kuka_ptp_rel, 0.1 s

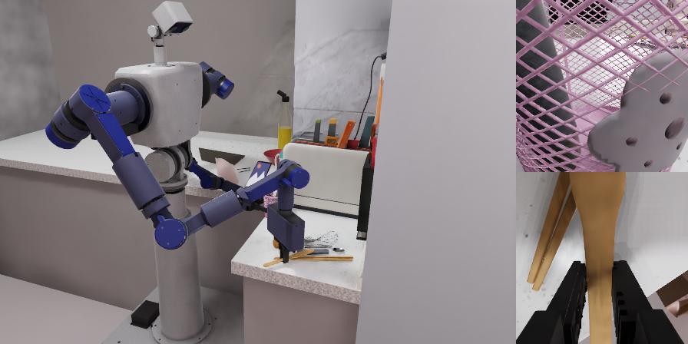R joints -50 82 51 -85 31 111 -5, 484 -166 26, 0 0 -100, 72 -70 0, 12. L joints 122 107 -63 -97 8 -12 19, 344 144 37, 94 -34 -8, -34 -94 1, 81. Camera 756 -1148 670, -32 88 -34, 94 34 0

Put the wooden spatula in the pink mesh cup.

R: PTP_REL {A1 -0.61, A2 0.06, A3 0.63, A4 -3.07, A5 1.63, A6 -0.40, A7 -0.15}
R: GRIP(7.9)
L: GRIP(74.1)
